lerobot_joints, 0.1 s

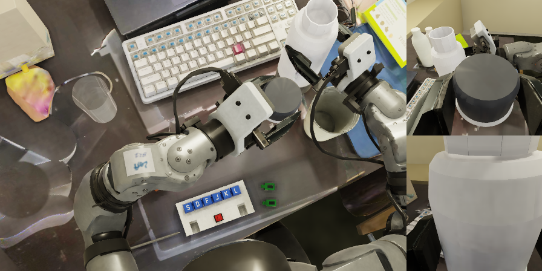R joints -12 -45 -15 -8 48 23 25, 363 -234 215, 91 40 -10, 39 -92 -4, 72. L joints -82 19 -20 -15 -91 73 26, 254 -131 327, 29 -92 -28, -95 -30 0, 53. Camera 108 26 984, 19 -6 -98, -30 -95 0
{"right_j1.pos": -11.7, "right_j2.pos": -45.2, "right_j3.pos": -15.4, "right_j4.pos": -7.7, "right_j5.pos": 48.0, "right_j6.pos": 22.6, "right_j7.pos": 24.7, "right_grip.pos": 91, "left_j1.pos": -81.5, "left_j2.pos": 19.5, "left_j3.pos": -20.4, "left_j4.pos": -15.3, "left_j5.pos": -91.1, "left_j6.pos": 72.6, "left_j7.pos": 25.8, "left_grip.pos": 67}

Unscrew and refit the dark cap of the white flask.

{"right_j1.pos": -8.9, "right_j2.pos": -42.5, "right_j3.pos": -13.6, "right_j4.pos": -16.9, "right_j5.pos": 47.5, "right_j6.pos": 21.5, "right_j7.pos": 22.0, "right_grip.pos": 75, "left_j1.pos": -81.5, "left_j2.pos": 19.5, "left_j3.pos": -20.4, "left_j4.pos": -15.3, "left_j5.pos": -91.1, "left_j6.pos": 72.6, "left_j7.pos": 25.8, "left_grip.pos": 38}
